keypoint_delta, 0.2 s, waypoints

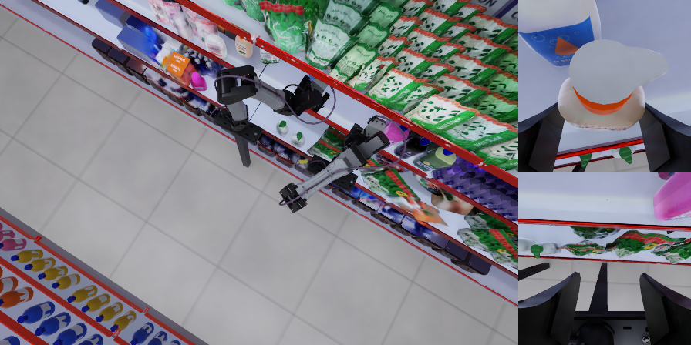R 395 1146 318, 34 71 61, 88 -1 -48, 64. L 236 1195 549, 57 47 68, 75 5 -66, 77. Camera 1588, 0 99 17, 100 0 0

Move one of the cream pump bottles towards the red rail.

R499501499497499504505499499 L571498493484468543492480505
